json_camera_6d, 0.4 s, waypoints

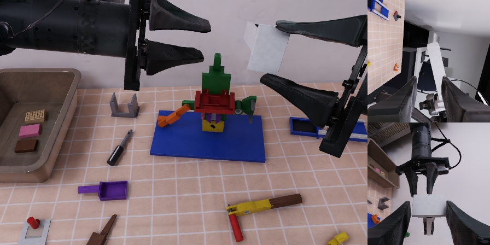R 94 -64 286, -82 -38 44, 17 -88 -43, 43. L 14 -99 361, 97 4 22, 18 -76 -63, 32. Camera 543, -3 -68 -73
{"right": {"position": [0.094, -0.064, 0.286], "rotation": [-0.550, 0.278, -0.788, 0.174, -0.884, -0.434], "gripper": 0.043}, "left": {"position": [0.014, -0.099, 0.361], "rotation": [-0.144, -0.652, 0.744, 0.177, -0.757, -0.629], "gripper": 0.032}}

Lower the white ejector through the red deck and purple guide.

{"right": {"position": [0.087, -0.139, 0.342], "rotation": [-0.546, -0.292, -0.785, 0.565, -0.821, -0.088], "gripper": 0.033}, "left": {"position": [-0.048, -0.124, 0.470], "rotation": [-0.160, -0.959, 0.234, 0.396, -0.279, -0.875], "gripper": 0.100}}
